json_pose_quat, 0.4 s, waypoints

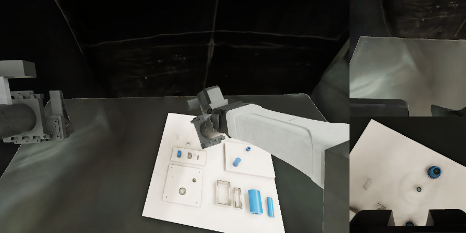R 367 -148 22, 41 12 -90, 26 -96 0, 11. L 334 249 215, 73 1 -69, -1 -100 -2, 74. Camera 86 -31 546, 63 -3 -78, -7 -100 -2
{"right": {"position": [0.367, -0.148, 0.022], "rotation": [0.031, -0.967, -0.129, -0.219], "gripper": 0.011}, "left": {"position": [0.334, 0.249, 0.215], "rotation": [0.007, -0.918, 0.009, -0.396], "gripper": 0.074}}

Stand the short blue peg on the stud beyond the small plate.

{"right": {"position": [0.373, -0.114, 0.056], "rotation": [0.053, -0.940, -0.164, -0.294], "gripper": 0.000}, "left": {"rotation": [0.007, -0.919, 0.009, -0.395]}}
